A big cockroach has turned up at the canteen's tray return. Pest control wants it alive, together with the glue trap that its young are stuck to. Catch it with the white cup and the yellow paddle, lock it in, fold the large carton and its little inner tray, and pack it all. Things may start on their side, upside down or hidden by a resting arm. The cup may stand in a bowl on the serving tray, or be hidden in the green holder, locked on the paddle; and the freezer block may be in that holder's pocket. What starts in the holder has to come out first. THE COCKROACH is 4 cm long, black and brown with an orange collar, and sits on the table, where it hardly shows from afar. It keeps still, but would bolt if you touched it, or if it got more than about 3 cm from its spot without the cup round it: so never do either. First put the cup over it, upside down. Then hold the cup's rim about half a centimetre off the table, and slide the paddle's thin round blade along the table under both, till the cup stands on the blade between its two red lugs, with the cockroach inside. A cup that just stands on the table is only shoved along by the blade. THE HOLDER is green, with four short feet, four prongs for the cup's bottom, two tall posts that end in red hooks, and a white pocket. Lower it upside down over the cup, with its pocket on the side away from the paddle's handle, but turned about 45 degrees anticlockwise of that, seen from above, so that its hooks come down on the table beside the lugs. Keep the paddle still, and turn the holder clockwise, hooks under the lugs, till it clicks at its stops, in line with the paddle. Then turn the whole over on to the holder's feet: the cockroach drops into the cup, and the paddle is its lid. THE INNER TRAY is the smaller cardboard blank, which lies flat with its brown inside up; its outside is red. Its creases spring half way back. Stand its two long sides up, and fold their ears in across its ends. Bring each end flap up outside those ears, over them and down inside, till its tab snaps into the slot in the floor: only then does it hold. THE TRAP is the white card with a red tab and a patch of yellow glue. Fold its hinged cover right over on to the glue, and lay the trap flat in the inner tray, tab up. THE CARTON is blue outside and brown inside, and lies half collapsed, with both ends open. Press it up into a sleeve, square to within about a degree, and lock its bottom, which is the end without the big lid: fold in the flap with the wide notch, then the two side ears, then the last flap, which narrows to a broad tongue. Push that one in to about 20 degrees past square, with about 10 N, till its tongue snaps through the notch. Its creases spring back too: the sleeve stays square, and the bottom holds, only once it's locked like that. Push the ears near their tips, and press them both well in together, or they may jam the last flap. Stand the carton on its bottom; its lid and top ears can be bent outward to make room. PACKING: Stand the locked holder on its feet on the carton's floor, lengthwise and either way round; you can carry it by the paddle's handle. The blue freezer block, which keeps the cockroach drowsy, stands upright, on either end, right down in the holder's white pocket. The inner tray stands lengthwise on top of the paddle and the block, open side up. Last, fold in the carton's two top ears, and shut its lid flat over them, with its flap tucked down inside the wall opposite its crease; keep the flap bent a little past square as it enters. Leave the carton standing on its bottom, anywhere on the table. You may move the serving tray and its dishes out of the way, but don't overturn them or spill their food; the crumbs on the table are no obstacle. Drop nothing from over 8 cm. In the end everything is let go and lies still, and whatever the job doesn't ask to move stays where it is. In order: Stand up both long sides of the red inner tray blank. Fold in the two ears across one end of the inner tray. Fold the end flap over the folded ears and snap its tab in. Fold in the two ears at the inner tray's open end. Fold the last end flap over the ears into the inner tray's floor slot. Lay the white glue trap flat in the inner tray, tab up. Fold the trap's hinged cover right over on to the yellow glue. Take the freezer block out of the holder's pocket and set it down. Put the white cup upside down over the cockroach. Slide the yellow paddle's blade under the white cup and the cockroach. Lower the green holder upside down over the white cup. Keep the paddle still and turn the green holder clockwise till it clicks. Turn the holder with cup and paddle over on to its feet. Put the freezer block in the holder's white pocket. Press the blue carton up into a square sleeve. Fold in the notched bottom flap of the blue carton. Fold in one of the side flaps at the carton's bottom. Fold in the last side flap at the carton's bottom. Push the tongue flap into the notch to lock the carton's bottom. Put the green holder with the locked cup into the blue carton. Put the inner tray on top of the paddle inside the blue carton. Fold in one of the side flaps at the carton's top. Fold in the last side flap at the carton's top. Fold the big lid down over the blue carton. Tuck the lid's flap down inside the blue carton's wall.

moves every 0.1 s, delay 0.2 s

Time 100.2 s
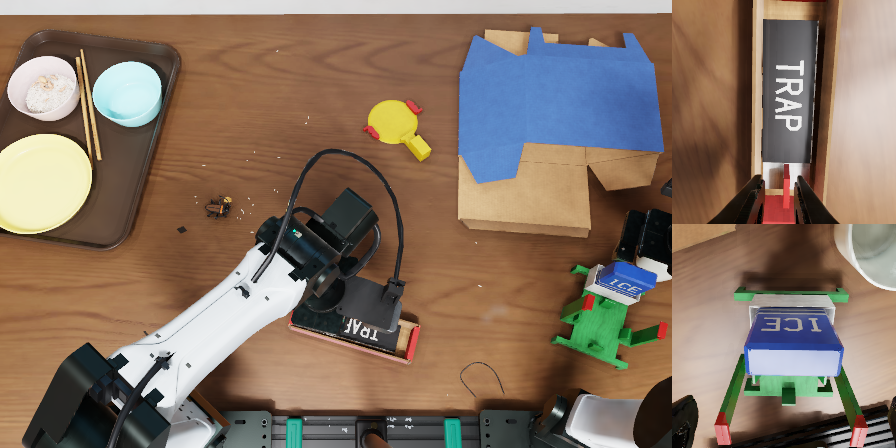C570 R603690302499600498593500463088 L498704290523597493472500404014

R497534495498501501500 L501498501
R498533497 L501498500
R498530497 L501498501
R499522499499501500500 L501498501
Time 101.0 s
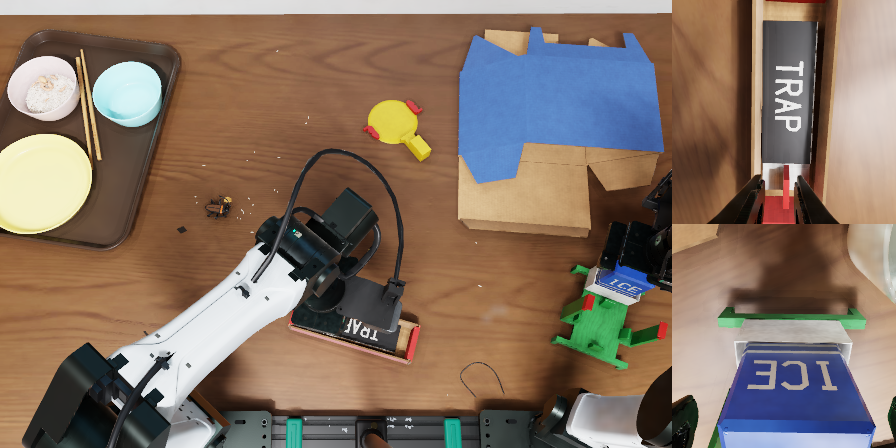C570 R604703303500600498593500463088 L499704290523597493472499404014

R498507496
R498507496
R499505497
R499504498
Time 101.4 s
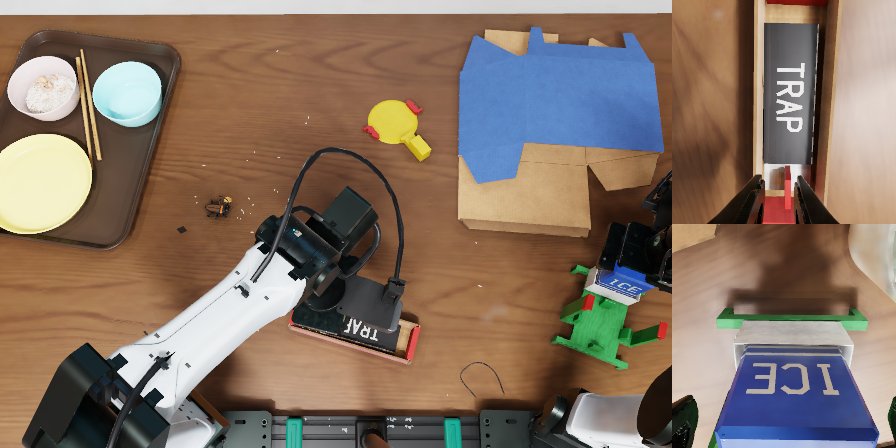C570 R603704302500600498593500462088 L499704290523597493472500404014

R499504498
R499504498
R499504498
R499504498
R499503498
hold
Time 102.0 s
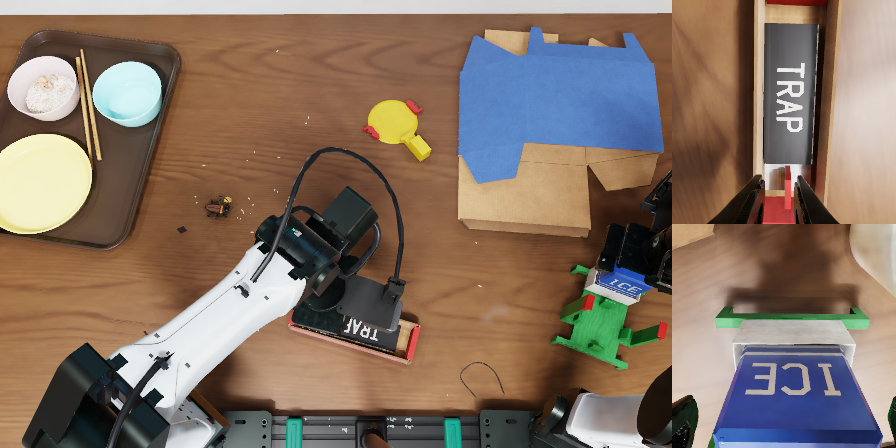C570 R603705302499600498593500462088 L499704290524597493472500404014

hold
hold
hold
R500499501501500499460
R501498502501500499460
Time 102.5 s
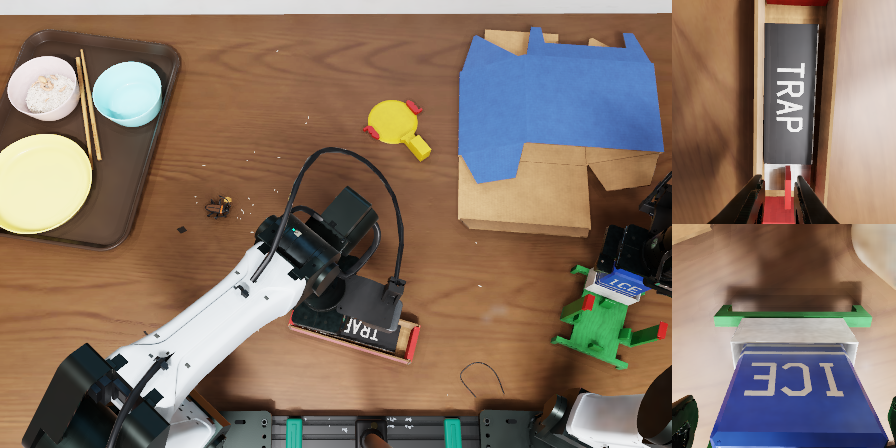C570 R603705302499600497592500462088 L499704290524597493472500404014

R501498501501500500479
R500497501501500500487
R500497501501500500487
R500498501501500500487
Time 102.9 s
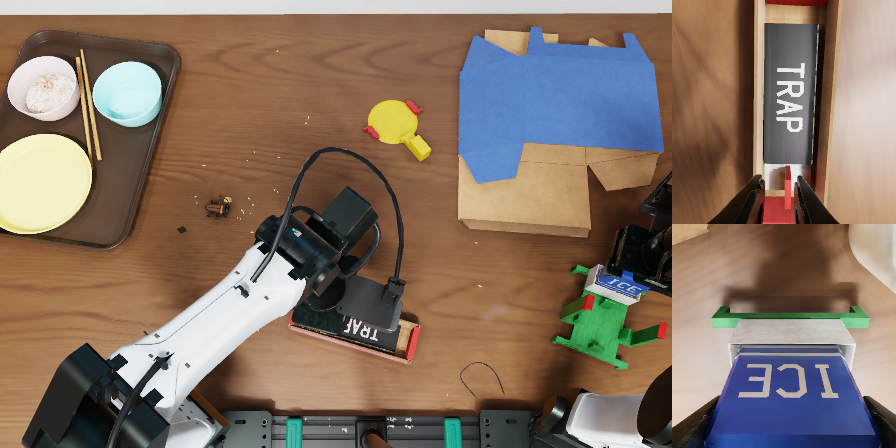C570 R603705302500600497592499461060 L499704290524597493472500404014

R501487504503500499490
R503477506504500498490
R503469506505500498490
R504461508506500497490
R500454509506498497490
R497448510507497497490
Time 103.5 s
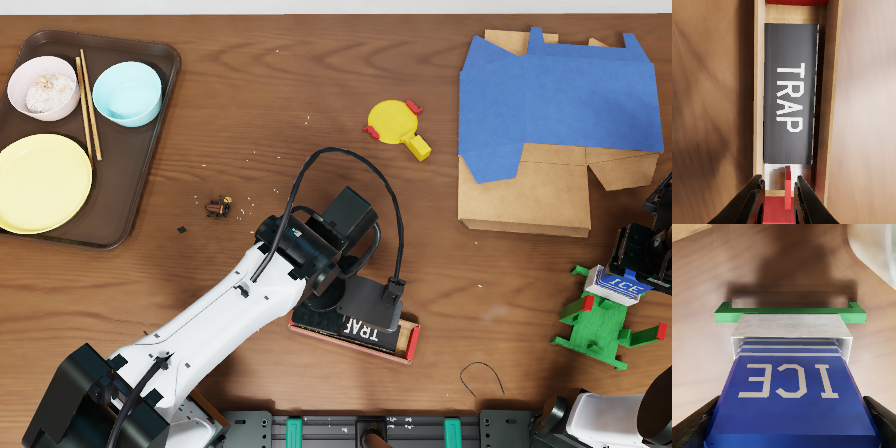C570 R603703301499600496592499461060 L499704290524597493472500404014

R473462511506491497490
R450477512505485498490
R436491512504482499490
R435501510503483500490
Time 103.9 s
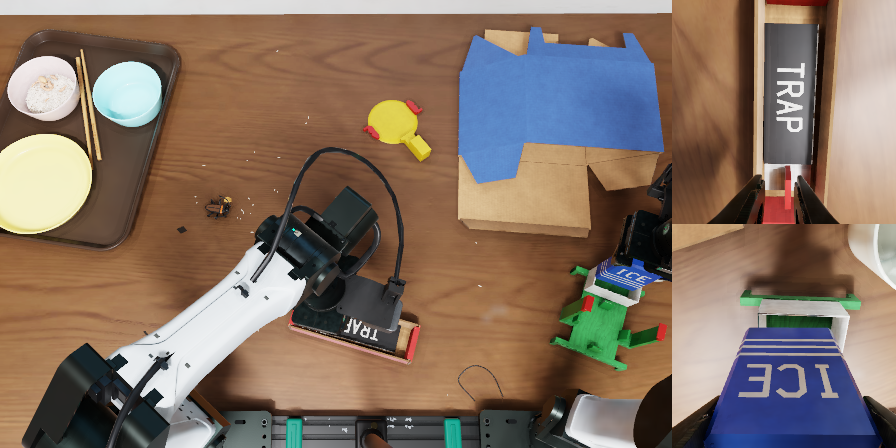C570 R598693303500600497595499468060 L499704290524597493472500404014

R443520506501486501490
R452535507501489501490
R470539502499495501490
R483538499
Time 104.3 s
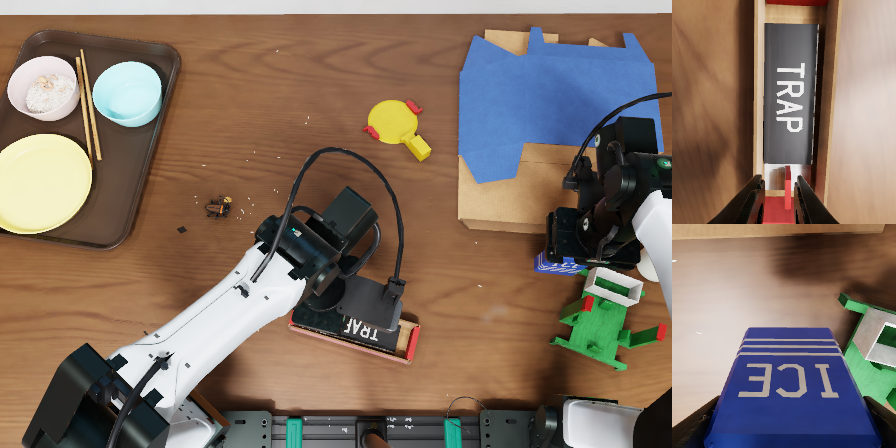C570 R577697308501600499600499490060 L499704290524597493472500404014

R493529497
R496523496498500500490
R497512497
R497505498
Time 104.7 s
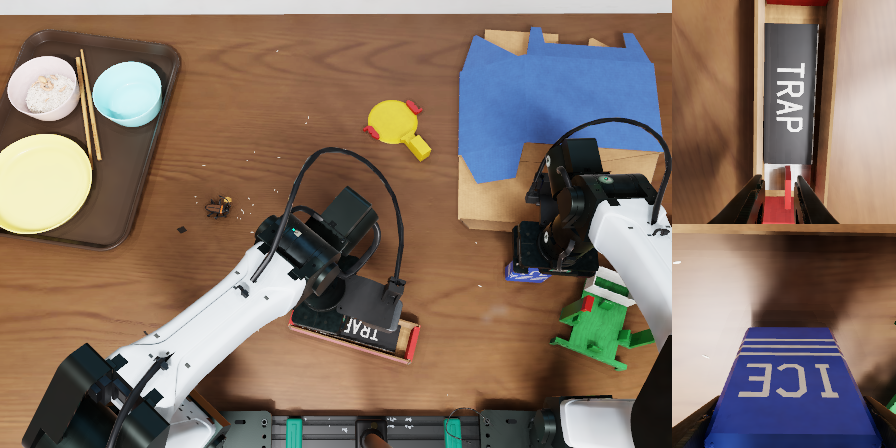C570 R572710307501600497600499493060 L499704290524597493472500404014

R497500500
R497499501501499501490
R497499501
R497499501
R497499501
R497499501
R497499501
R497499501
R497499501
R497499501
R497499501501499501531
R497499501501499501531
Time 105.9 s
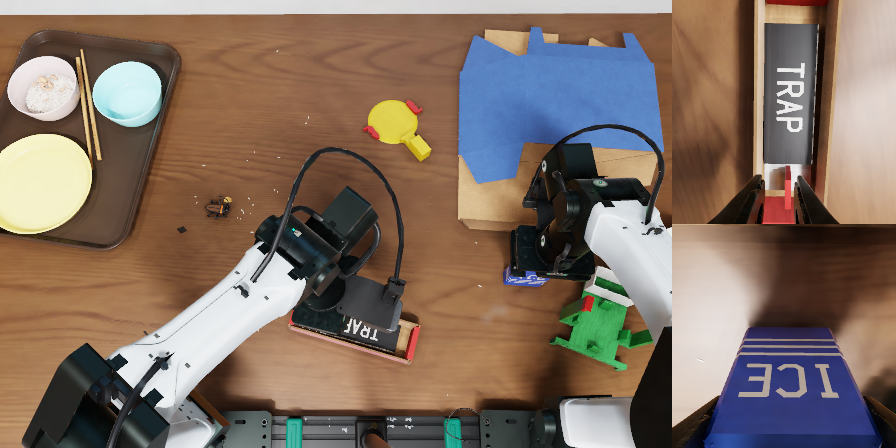C570 R572712307501600496600499493060 L499704290524597493472500404014

R497499500501499501519
R497499500
R497499500
R497498501
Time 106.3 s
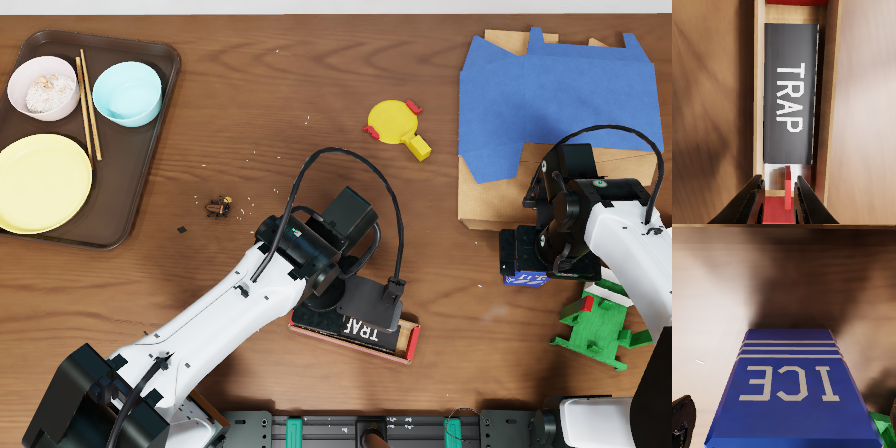C570 R572712307501600497600499493090 L499704290524597493472500404014

R497489500
R497479499500499501500
R500464502501501500500
R503450510505502500500
R526459511514510497500
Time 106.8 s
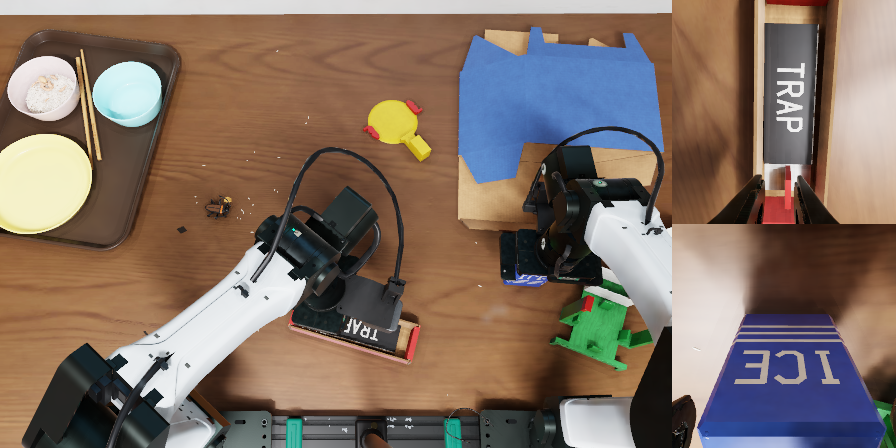C570 R572711304501600492600498493090 L499704290524597493472500404014

R548474507519517493500
R564486500520523491500
R569494495518524489500
R570496494517524489500
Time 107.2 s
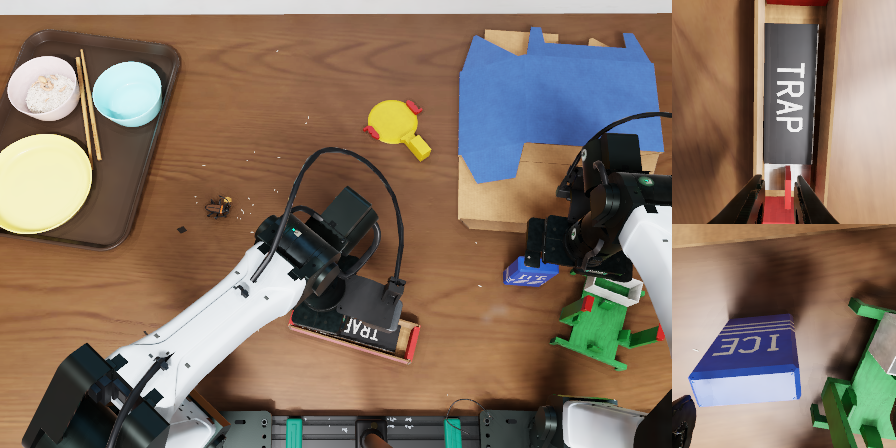C570 R583701307504600508597498475090 L499704290524597493472500404014

R569496494517524488500
R569493496518523489500
R568491497518523489500
R550490498514517492500
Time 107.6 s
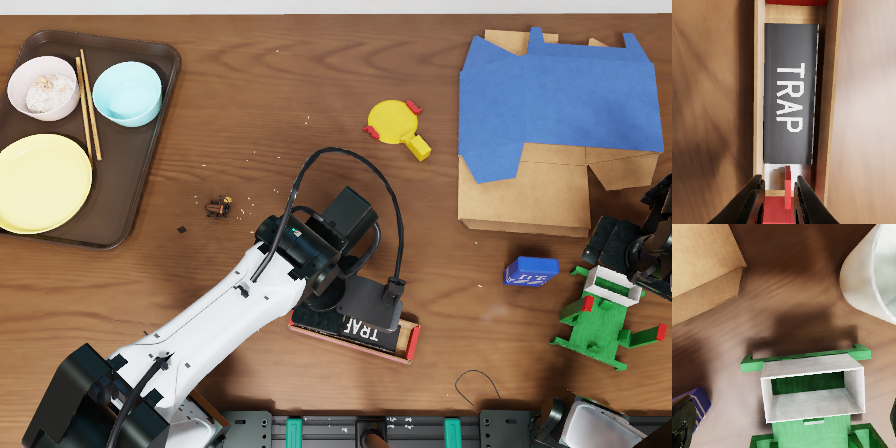C570 R604702307518595524585497448090 L499704290524597493472500404014

R530491499509510494500
R513493500505504497500
R506494499503502498500
R503495499
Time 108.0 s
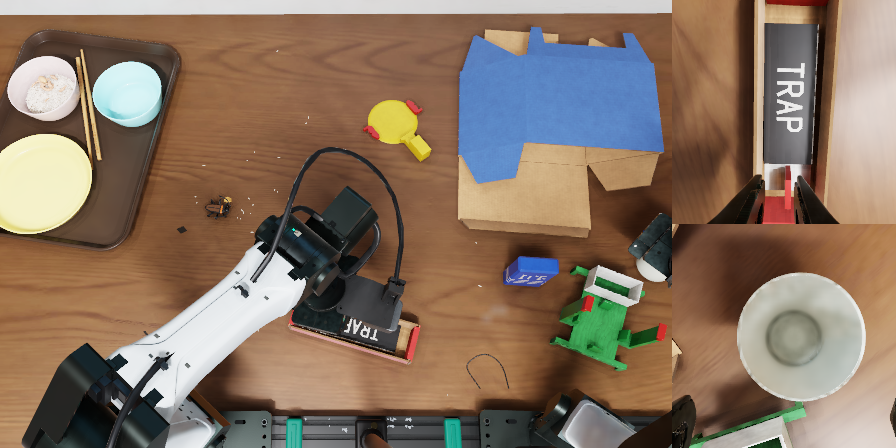C570 R620700308531589533574499433090 L499704290524597493472500404014

R503495499
R503495499
R503495499
R503495499
R503495499
R503494499
R502495499
R501495500
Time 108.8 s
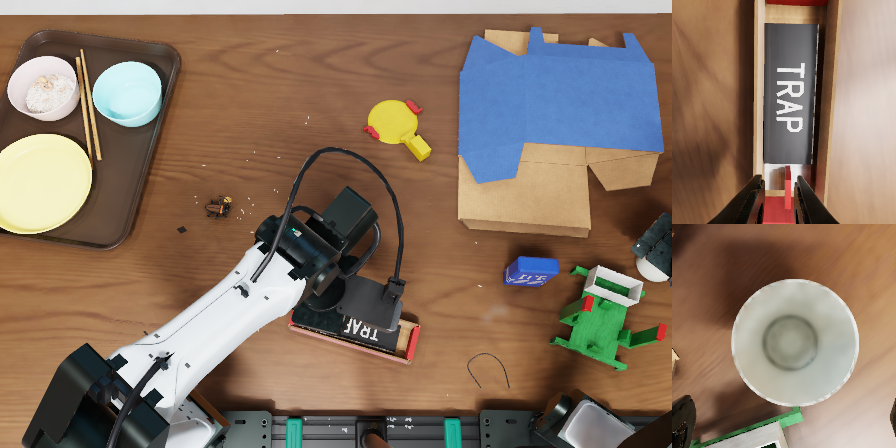C570 R621700308532589533574499432090 L499704290524597493472500404014

R501496500
R501496500
R501496500
R501496500
R501496500
R500496500
R500498500
hold
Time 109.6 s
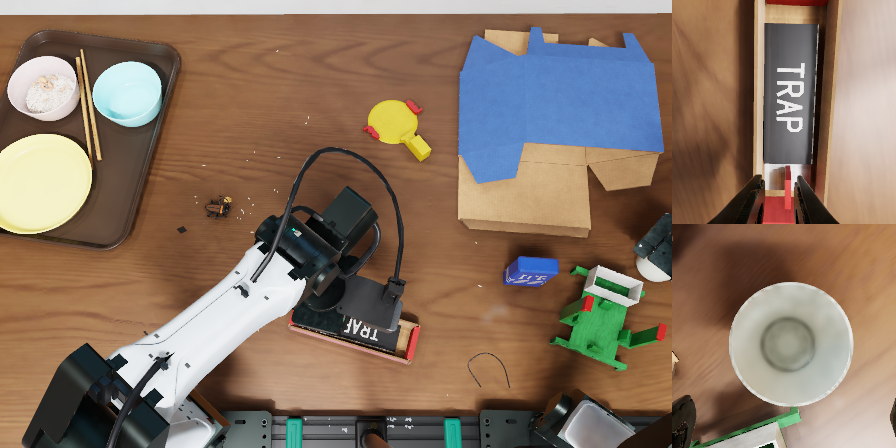C570 R621699307533588534573499432090 L499704290524597493472500404014

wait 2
R503505504
R507511508500499500500
R509520511
R509530510497498502500
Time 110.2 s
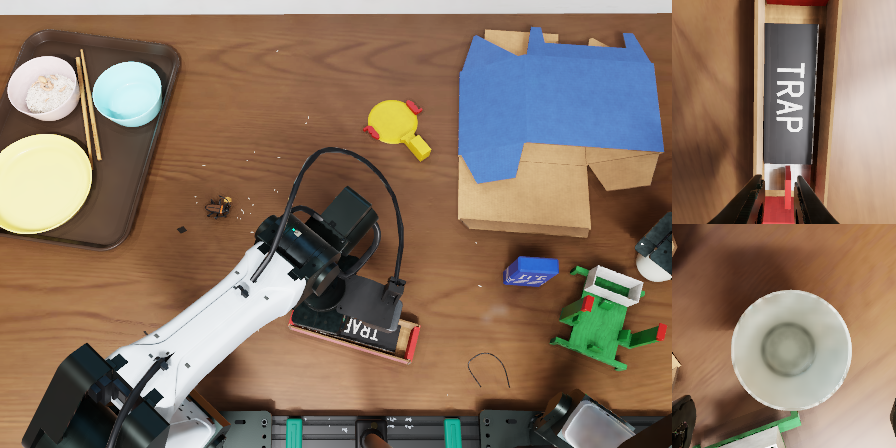C570 R622698309534587536573499432090 L499704290524597493472500404014

R508532509496498503500
R506531507496498503500
R503525505497498502500
R501519503497498502500
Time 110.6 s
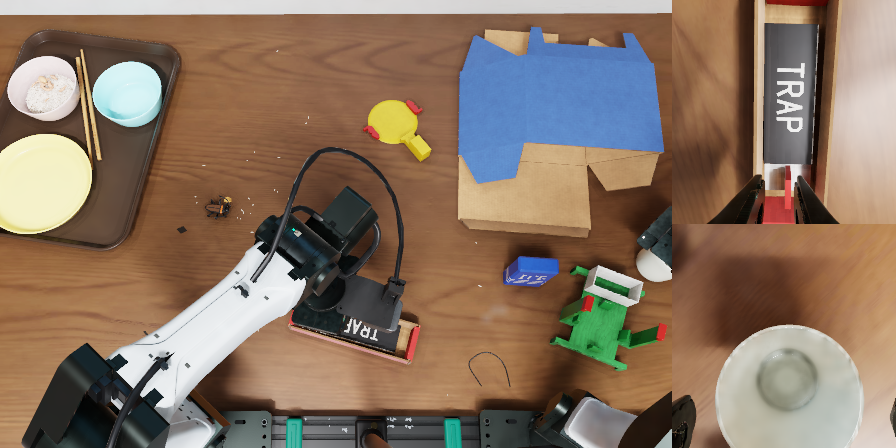C570 R626705313535586536573499431090 L499704290524597493472500404014

R499513501497498502500
R499509500498498502500
R499507500
R498507500
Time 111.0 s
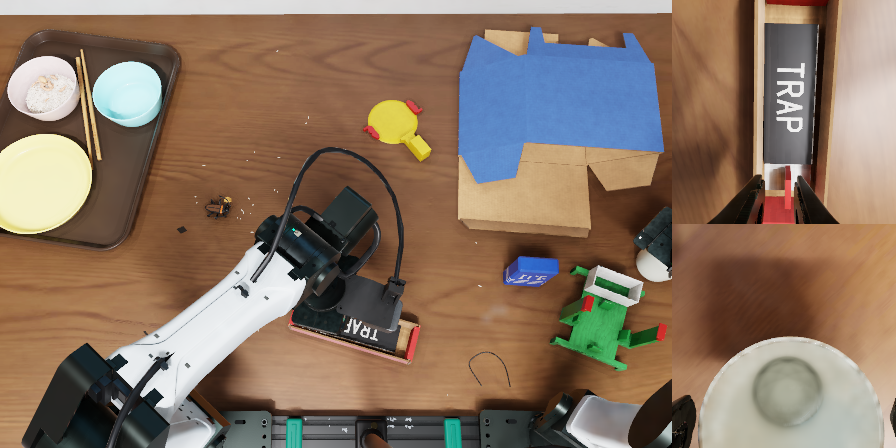C570 R627709314534587535573499431090 L499704290524597493472500404014

R498507501
R497507500498498501500
R498507500498498501500
R498507500498498501500
R497507500498498501500
R497507500498498501500
R497507500498498501500
R498506500498498501500
